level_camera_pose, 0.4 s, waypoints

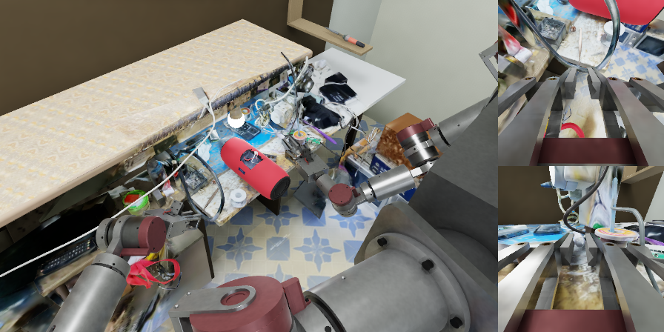R 146 825 888, -43 5 90, 90 0 43, 17. L -165 789 529, 27 74 62, 91 0 -41, 17. Camera 845, 0 73 68, 100 0 0
R536706472457505590590500543017 L459697382527574562591500459017

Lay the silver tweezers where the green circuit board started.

R537707472457505590590498543009 L459697382527574562591500459019
